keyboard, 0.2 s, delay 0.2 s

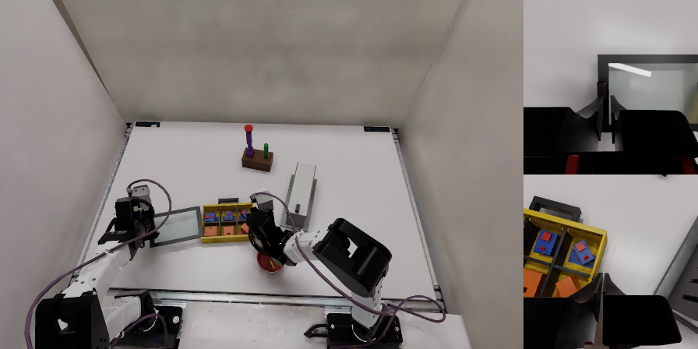R -21 929 446, -27 50 82, 95 0 31, 0. L -370 906 402, -16 75 64, 98 2 22, 10. Camera 968, -1 83 56, 100 1 0

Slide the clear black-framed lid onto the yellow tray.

L> r1 e1 x10
